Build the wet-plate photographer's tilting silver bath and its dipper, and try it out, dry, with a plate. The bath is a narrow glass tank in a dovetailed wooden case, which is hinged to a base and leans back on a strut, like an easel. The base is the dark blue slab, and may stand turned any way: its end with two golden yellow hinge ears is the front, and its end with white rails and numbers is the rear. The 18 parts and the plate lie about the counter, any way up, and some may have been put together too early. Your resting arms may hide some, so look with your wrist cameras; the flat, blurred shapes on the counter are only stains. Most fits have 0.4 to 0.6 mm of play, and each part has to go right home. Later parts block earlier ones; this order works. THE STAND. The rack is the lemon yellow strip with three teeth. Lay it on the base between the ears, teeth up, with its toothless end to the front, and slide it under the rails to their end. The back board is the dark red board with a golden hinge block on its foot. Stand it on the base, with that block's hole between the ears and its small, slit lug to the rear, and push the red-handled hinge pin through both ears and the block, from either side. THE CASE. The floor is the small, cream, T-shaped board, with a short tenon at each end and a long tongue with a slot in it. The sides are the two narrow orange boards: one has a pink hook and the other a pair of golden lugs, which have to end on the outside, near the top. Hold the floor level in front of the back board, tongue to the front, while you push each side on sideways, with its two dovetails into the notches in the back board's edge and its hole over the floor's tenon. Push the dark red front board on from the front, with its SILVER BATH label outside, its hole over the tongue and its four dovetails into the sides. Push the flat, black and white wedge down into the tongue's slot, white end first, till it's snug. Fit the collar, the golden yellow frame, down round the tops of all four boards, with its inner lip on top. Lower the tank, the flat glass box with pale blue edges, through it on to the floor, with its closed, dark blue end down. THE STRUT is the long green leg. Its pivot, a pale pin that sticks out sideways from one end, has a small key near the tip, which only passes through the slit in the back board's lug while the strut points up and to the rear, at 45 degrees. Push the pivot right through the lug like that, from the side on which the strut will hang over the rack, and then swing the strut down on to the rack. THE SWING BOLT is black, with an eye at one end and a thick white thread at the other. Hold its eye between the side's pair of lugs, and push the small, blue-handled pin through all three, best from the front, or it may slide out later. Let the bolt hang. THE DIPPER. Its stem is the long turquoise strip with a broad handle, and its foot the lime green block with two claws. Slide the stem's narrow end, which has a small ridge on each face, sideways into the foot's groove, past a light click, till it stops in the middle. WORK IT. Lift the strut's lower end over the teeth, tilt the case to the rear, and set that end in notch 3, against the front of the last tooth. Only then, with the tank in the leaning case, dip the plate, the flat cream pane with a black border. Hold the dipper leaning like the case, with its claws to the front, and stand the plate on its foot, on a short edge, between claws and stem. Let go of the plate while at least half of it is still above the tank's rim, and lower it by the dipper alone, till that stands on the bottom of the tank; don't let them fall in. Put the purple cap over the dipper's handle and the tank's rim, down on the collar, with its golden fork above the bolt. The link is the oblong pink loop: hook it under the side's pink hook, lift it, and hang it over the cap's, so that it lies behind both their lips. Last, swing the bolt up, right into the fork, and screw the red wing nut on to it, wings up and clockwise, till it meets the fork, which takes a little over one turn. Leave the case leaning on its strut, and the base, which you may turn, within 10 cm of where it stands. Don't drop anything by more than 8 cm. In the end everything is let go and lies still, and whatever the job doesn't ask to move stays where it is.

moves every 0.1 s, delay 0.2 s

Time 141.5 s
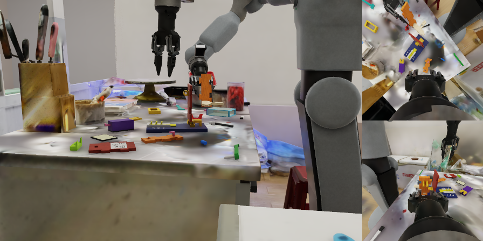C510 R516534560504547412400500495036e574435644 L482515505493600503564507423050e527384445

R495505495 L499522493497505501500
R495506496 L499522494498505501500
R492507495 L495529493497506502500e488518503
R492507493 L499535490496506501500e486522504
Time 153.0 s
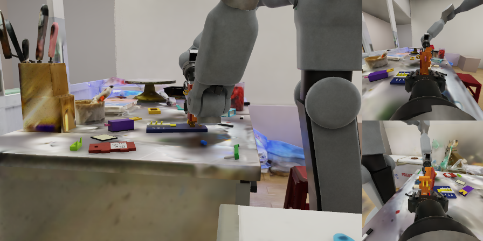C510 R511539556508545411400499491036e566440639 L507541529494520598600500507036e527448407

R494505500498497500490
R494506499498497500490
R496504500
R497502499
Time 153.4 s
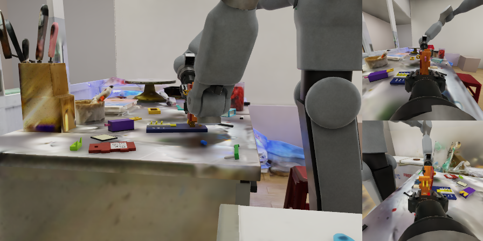C510 R509541555511543410401499487036e562444636 L507541529494520598600500507036e527448407

R497501497
R497501496
R497501497
R496501498
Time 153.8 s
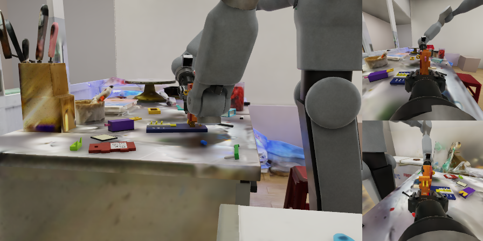C510 R507542554511543410401498487036e560446635 L507541529494520598600500507036e527448407

R498501498
hold
hold
hold
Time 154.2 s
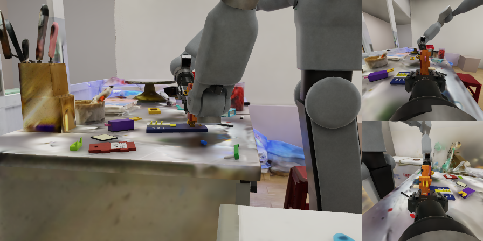C510 R506542554511543410401498487036e559446634 L507541529494520598600500507036e527448407

hold
R500500498
R499500496
R499500496
R500500497
R501500498
R501500497
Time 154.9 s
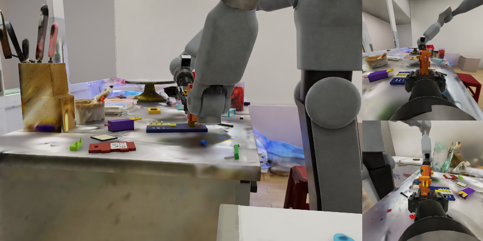C510 R506542553511543410401498487036e559446633 L507541529494520598600500507036e527448407

R501500497
R501500497
R501500497
R501500497
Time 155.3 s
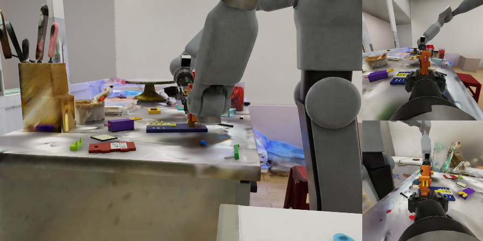C510 R506542552511543410401499487036e559446634 L507541529494520598600500507036e527448407

R500500500
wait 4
R500500501
R500500502500502500490
R500500503499504500490
R501500503498506499490
R501500503499504499490
R501500501
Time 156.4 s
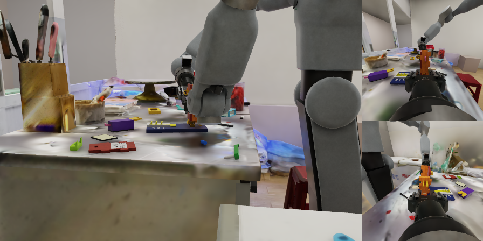C510 R505542553507542409400499492036e560446634 L507541529494520598600500507036e527448407

hold
hold
R501500501500505500490
R502499501499511500490
R503499502499511500490
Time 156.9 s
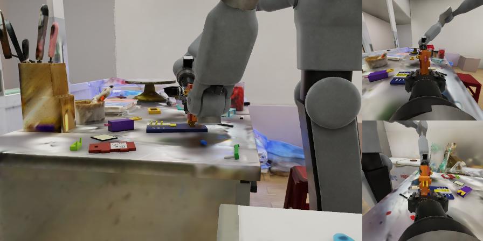C510 R505542553504541409400499495036e563446636 L507541529494520598600500507036e527448407

R503499501500508500490
R502499500500503500490
R502499499
R501500499
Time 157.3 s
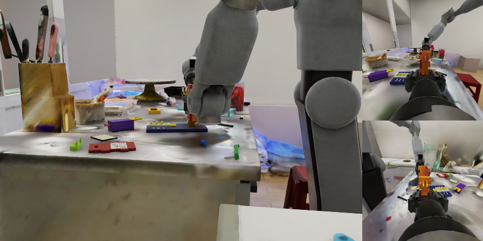C510 R506542553493541409400499507036e567444640 L507541529494520598600500507036e527448407

R500499498
R500499497
R500499497
R501499496
R501499495e495495497
R500500500
hold
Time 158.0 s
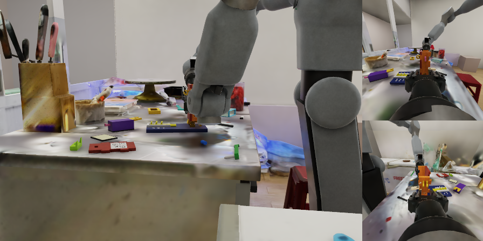C510 R506542553493541409400499507036e567444640 L507541529494520598600500507036e527448407

hold
hold
hold
R500500501500502500490
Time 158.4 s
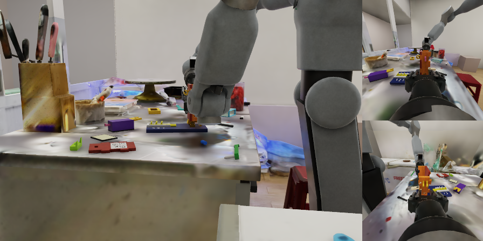C510 R506542553493541409400499507036e567443640 L507541529494520598600500507036e527448407

R500500502500503499490
R501499502500506498490
R501499503500508497490
R501499503500505498490
hold
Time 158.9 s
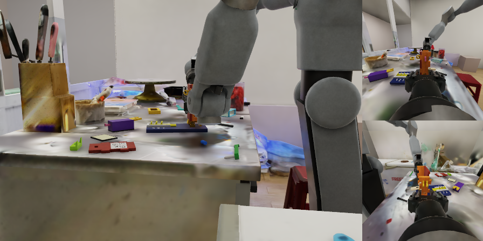C510 R506542553487541409401501514036e568443641 L507541529494520598600500507036e527448407

hold
hold
R499499501500503500490
R499499500501507499490
R500499499500505499490
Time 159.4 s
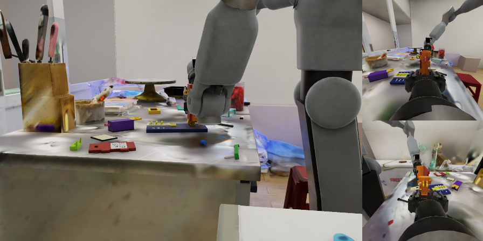C510 R506542554485541410401502517036e570442642 L507541529494520598600500507036e527448407

R500499497
R500500498
R500500497
R500500497e495496497
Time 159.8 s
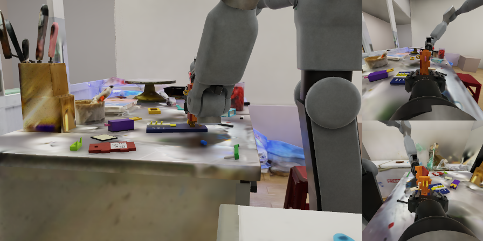C510 R506542553482541411402503521036e571441643 L507541529494520598600500507036e527448407

R500500497e494495497
R500500496
R500499495
R500499495
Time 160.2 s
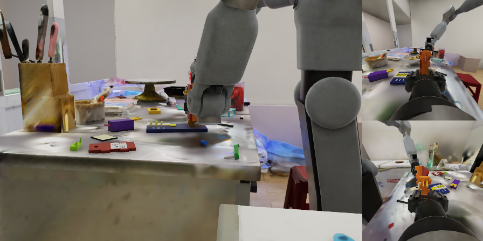C510 R506542553482541411402503521036e570440642 L507541529494520598600500507036e527448407

R500500500
hold
hold
hold
hold
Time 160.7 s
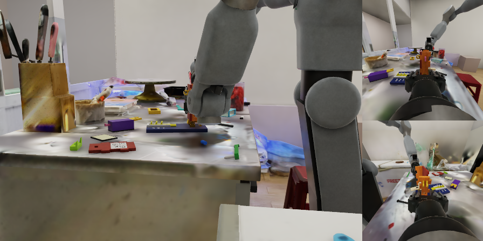C510 R506542553482541411402503521036e570440642 L507541529494520598600500507036e527448407

R500501500
R500501502501501499490
R500501502501503498490
R500500503502505497490
R500501503501503498490
R500500503
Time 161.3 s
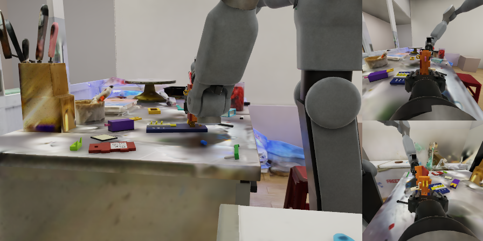C510 R506542553480542412403505524036e571440643 L507541529494520598600500507036e527448407

R500501502
hold
hold
hold
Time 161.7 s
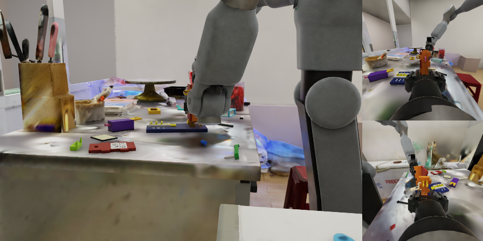C510 R506542554479543412403505525036e572439643 L507541529494520598600500507036e527448407

hold
R500501501501502499490
R501501500501504499490
R501501499
R500500500500500500490
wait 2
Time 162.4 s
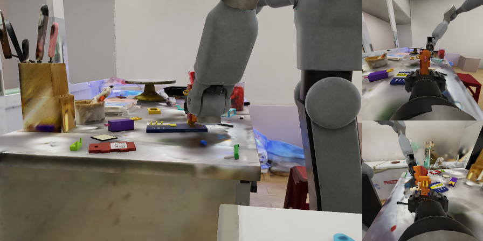C510 R506542554477543413404506528036e573439644 L507541529494520598600500507036e527448407

hold
hold
R500500499500502499490
R501500500
hold
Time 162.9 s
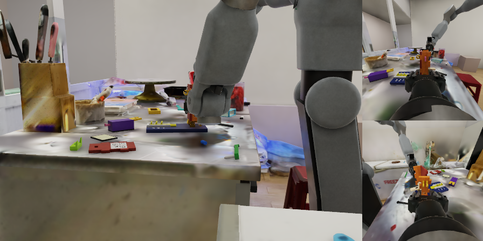C510 R506542554477543413404506528036e573439644 L507541529494520598600500507036e527448407

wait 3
R501500499
R501500498500501498490
R501500497
R500500500500500500490
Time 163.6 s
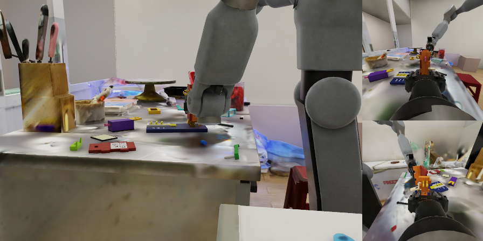C510 R506542554476544413405507530036e573439644 L507541529494520598600500507036e527448407

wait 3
R500500499
R500500498
R500500497
R500500497
R501500496
R501500495
R501500495e494495496
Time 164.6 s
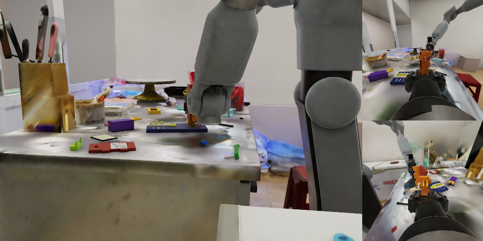C510 R506542553476543413405507530037e573438644 L507541529494520598600500507036e527448407

R501500495e493495496
R502501496
R502501497
R502500497
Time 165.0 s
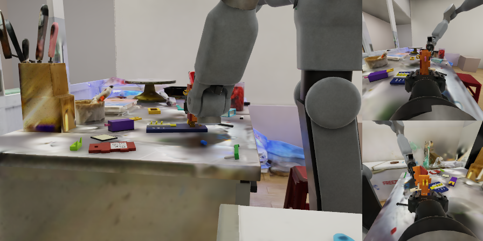C510 R506542553476543413405506530036e572437643 L507541529494520598600500507036e527448407

R502500497
R502501497
R502501497
R502500497
R502500497
R502500498 L500500499501500500490
R501499499 L500501498503500500490
R501498500
R501497501
R501498501
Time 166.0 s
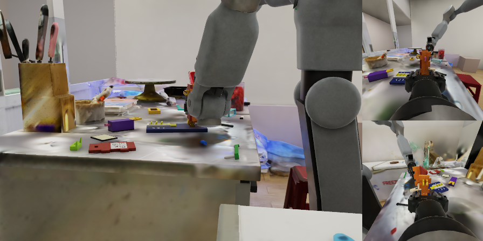C510 R506542553476544413405507530036e572437643 L508541529494518598600500506036e527449407

R500498500
R500498500
R500498500
R500498500
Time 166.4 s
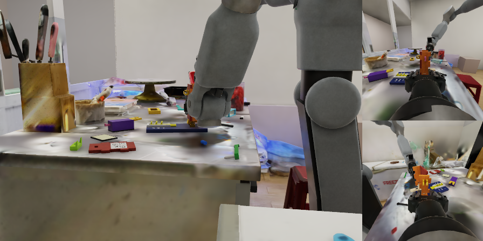C510 R506542553476544413405507530036e572437643 L508541529494518598600500506036e528450407

R500498500
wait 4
R500498501498500500490
R501497502495500500490
R499500503497501500490
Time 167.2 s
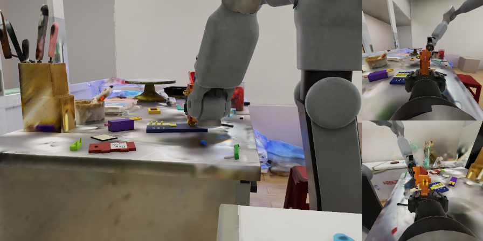C510 R506541552476542413405508529036e572437643 L508541529494518598600500506036e528450407

R499503503
hold
hold
hold
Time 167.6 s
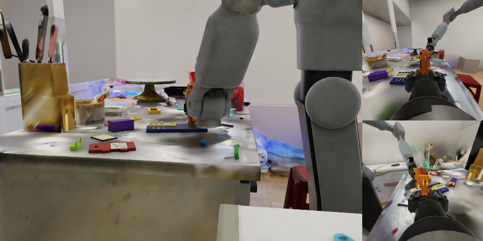C510 R506541553476540412405508530036e572438643 L508541529494518598600500506036e528450407

R498501499
R498501499
R499501498
R499501497
R500500497
R500500497
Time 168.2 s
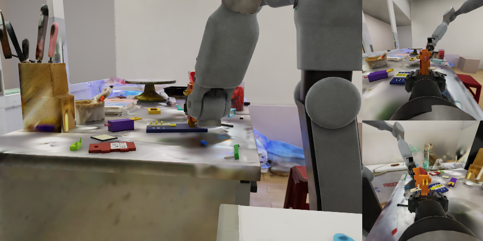C510 R506541553475540412405508530036e572438643 L508541529494518598600500506036e528450407

R500500496
R501500495
R501500495
R501500496
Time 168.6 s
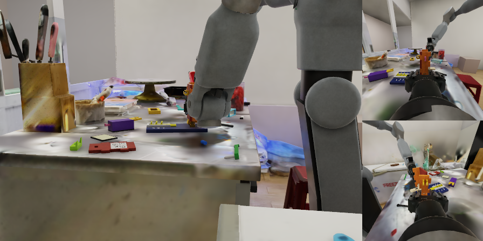C510 R506541552475540412405508531036e572438643 L508541529494518598600500506036e528450407

R501500496
R501500497
R501500497
R501500498
R501500498
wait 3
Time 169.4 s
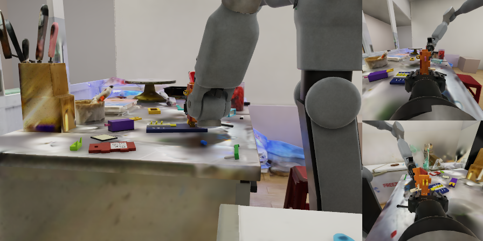C510 R506541551476540412405508530036e571438643 L508541529494518598600500506036e528450407

hold
R500500499501496501490
R500500499501492501490
R497500501501491502490
R496501502502492502490
R498502502502492502490
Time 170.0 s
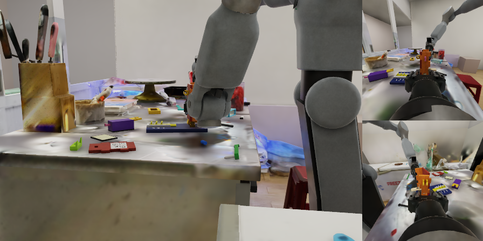C510 R507541550484540410402507521036e568439641 L508541529494518598600500506036e528450407

R498501501502492502490
R497501502502492502490
R497500501502491502490
R497501502502491502490
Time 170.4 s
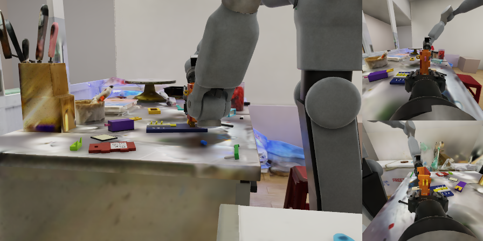C510 R507541550495543410400504507036e564439638 L508541529494518598600500506036e528450407

R497501502502492502490e493506494
R498502502502492502490e494506494
R498501501501492502490
R497500501501495501490
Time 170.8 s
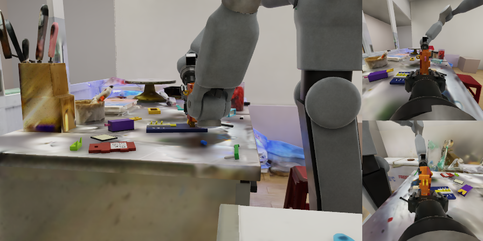C510 R507541550505545411400502496036e560440635 L508541529494518598600500506036e528450407

R497500502
R498500502
R498500502
R498500502
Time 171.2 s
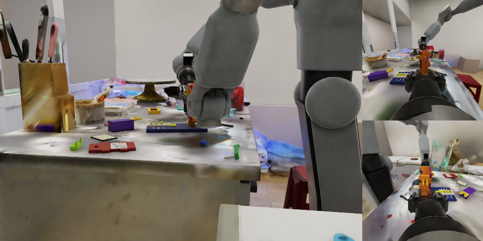C510 R507542550508545411400501491036e558441634 L508541529494518598600500506036e528450407

R499500501
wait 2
R499500500502501501490
R499501499504501502490
R501499498504500502490
R501500498504500501490
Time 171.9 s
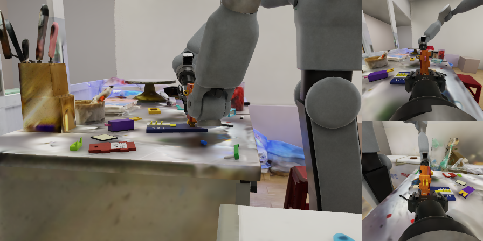C510 R506542550507548412400500492036e559440634 L508541529494518598600500506036e528450407

R500500498504500500490
R500500498504500500490
R500500498503500501490
R501500498503500501490
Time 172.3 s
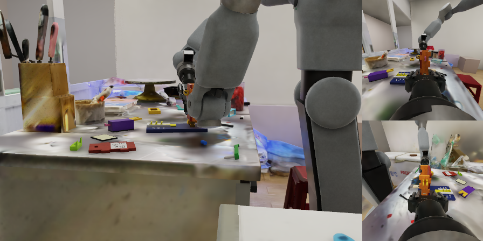C510 R506542549507552415400500492036e559437634 L508541529494518598600500506036e528450407

R501501497503500500490
R500500496503500500490
R500500496
R501500496502499501490
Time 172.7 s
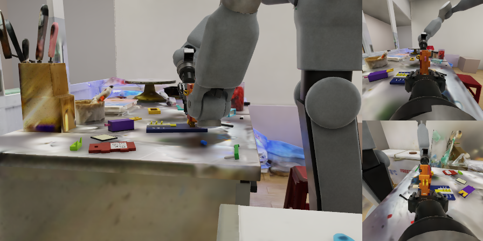C510 R506542548506556417400501493036e558435633 L508541529494518598600500506036e528450407

R501500497503500501490
R501499497
R501500497
R501500498
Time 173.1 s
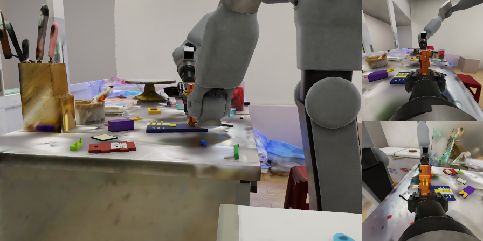C510 R506542548506558419400500493036e558433633 L507541529494518598600500507036e528450407

R501500498
R501500498
R501500498
R501500498
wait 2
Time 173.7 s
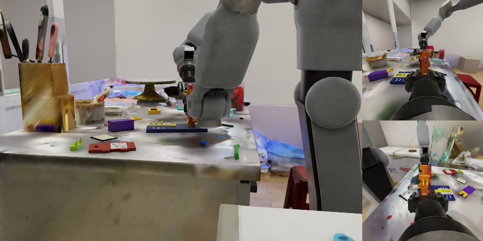C510 R506542547506558419400500493037e558433633 L507541529493518598600500507036e528449407

R501500499500500500514 L500500500500499500514
R501500500500500500509 L500500500499497500509
R500501500500500500507 L501500500499498499507
R499501502 L502501499
R498497507 L500502494498499500500
R498494512 L500502490497499500500
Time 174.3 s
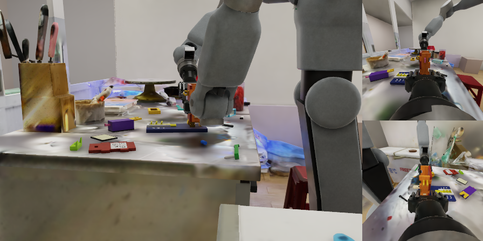C510 R506542547506558419400500493044e558432633 L507540529492518598600499508044e528448406

R496487521 L502500481494498499500e507483488
R496483527 L503498475491498499500e513476482
R493477528504502505540 L502497473489499502540
R492473525507501510540 L500497474489500505540
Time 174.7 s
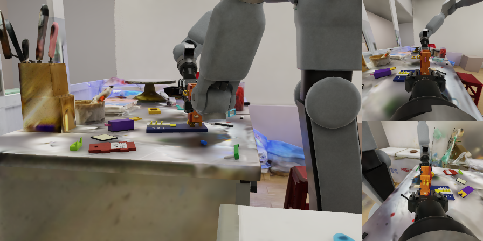C510 R506537553507558419400500492044e562429636 L507540522489526596599500511044e531443402

R497478513504500507540e521485513 L499497484493500504529
R497477508505500506527e521486512 L497499488493501505511
R497471509508500509516 L494501486490503508500
R493466506506500510507 L491499486492502508500
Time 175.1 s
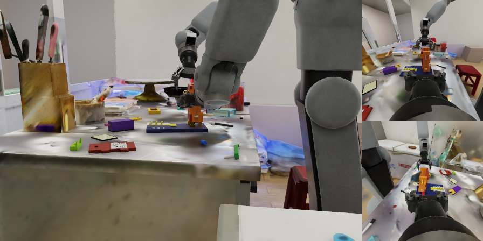C510 R505530561500566425401491492094e570421640 L507539515489537592599509509083e537436395

R495467504506500509500 L491499488492502507500
R496468506508499508500 L490501486490502508500
R494465504508499509500 L489499487491503508500
R494465503508499509500 L489499486491503507500
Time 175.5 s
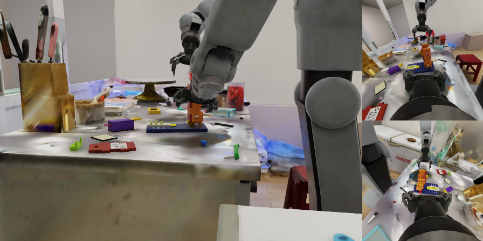C510 R501516564491573433403478490100e578413643 L502538509487548587598522503084e541431392

R495464501508499509500 L486500485490503508500
R494465500508499508500 L486499486491503508500
R493465499509498508500 L485500486490504507500
R492464499510498509500 L483501484489505507500
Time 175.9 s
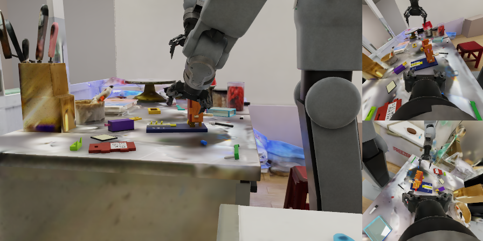C510 R498501565481580444407467485100e586404643 L497538503485558580594534493084e543426391

R492468497509498508500e509488498 L483499487491504507500
R492469496510498508500e505487495 L479500485489505508500
R489467495512497510500 L476501482487507509500
R493476495509497507500 L481499487492504506500
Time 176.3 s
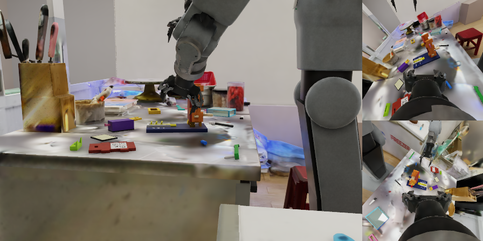C510 R495490566474585454411461479100e588398641 L491538499485567573590540481084e543423391

R493483495510498506500 L481501486491504506500
R489484497513498508500 L476503482487507508500
R486486492515496509500 L467499482485508509500
R486494493516497509500 L467501480485508508500
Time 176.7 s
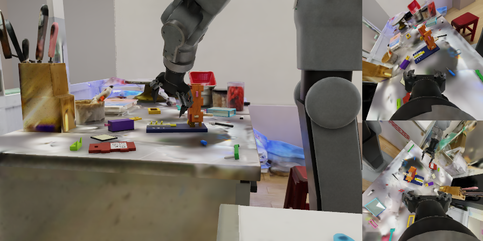C510 R490481564465588468416455469100e588391636 L482537493484575564582546466084e540418395

R493499495509498505500 L467501481485509508500
R500500497 L468502481485509508500
L468502483486510507500
L469503482486510506500
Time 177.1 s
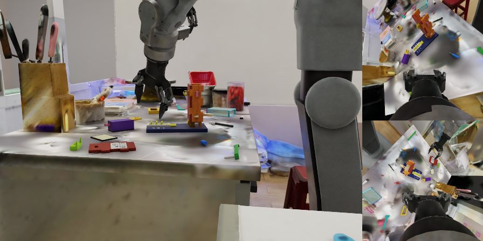C510 R487479562459589479421454460100e584385631 L469537486482587547569545443084e533411405

L468504482485510505500
L470505483485511505500
L471506484485511505500e484500525
L473507483485511504500e484502525
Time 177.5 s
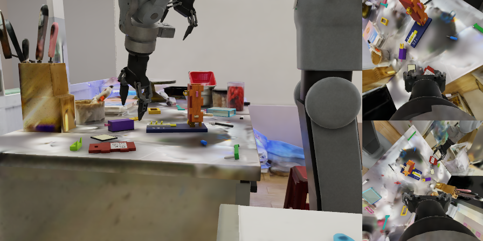C510 R487479562459589479421454460100e584385631 L457539480482594530555535424084e526408416

L474508487486512503500
L475507488487511502500
L485506490491506501500
L487506491492505501500
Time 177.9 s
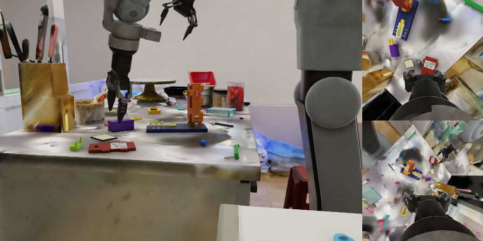C510 R487479562459589479421454460100e584385631 L448541476483597515540521411084e520408426

L488508491491507501500
L488508493492507501500
L492505494494504501500
L494505494495503500500
